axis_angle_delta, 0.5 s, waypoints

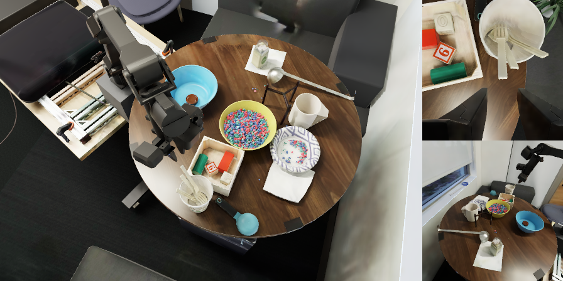R 433 -121 194, 34 -10 -94, 11 -98 14, 23. Camera 702 -289 872, -31 33 -89, 74 68 0

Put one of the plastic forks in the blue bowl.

position: 1.7 -0.7 -4.0; rotation: -0.29 -0.66 0.69 0.1; gripper: 2.4
